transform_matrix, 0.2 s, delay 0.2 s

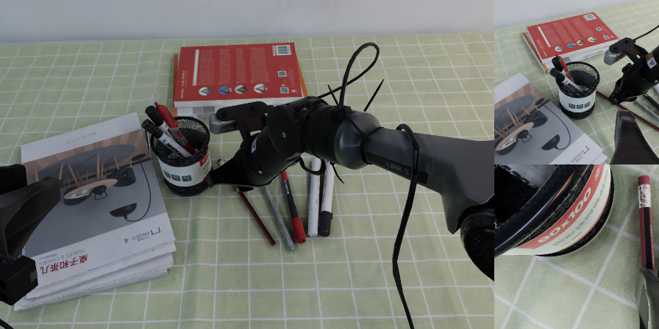R 412 69 18, 27 36 -89, 45 -87 -21, 4. L 200 209 306, 83 -35 -42, -39 -92 0, 26. Camera 21 32 558, 62 3 -78, 2 -100 -3
right matrix: 0.850 0.451 0.272 0.412 0.345 -0.866 0.361 0.069 0.398 -0.213 -0.892 0.018; gripper: 0.004
left matrix: 0.390 -0.390 0.834 0.200 -0.163 -0.921 -0.354 0.209 0.906 0.002 -0.423 0.306; gripper: 0.026

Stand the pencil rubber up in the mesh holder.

right matrix: 0.840 0.442 0.314 0.426 0.326 -0.874 0.361 0.060 0.434 -0.201 -0.878 0.053; gripper: 0.000
left matrix: 0.390 -0.390 0.834 0.200 -0.162 -0.921 -0.355 0.209 0.906 0.003 -0.423 0.306; gripper: 0.027
